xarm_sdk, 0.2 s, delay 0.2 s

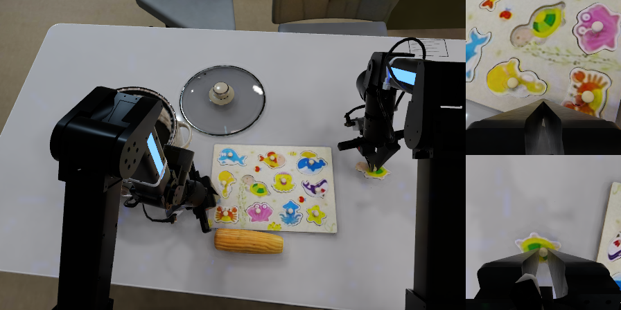R 366 -285 57, -44 -9 -89, -18 98 -1, 10. L 315 83 20, 22 -46 -86, -96 -25 -11, 0. Camera -1 0 850, 46 5 -89, -1 -100 -6
right.set_servo_cartesian([365.7, -284.9, 57.1, -179.2, -27.0, -169.9])
right.set_gripper_position(106)
left.set_servo_cartesian([315.1, 83.2, 19.8, -172.4, -29.9, -79.5])
left.set_gripper_position(0)

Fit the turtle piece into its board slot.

right.set_servo_cartesian([355.4, -161.9, 58.4, -179.5, -25.8, -179.4])
right.set_gripper_position(0)
left.set_servo_cartesian([303.4, 94.7, 9.4, -174.4, -25.9, -77.4])
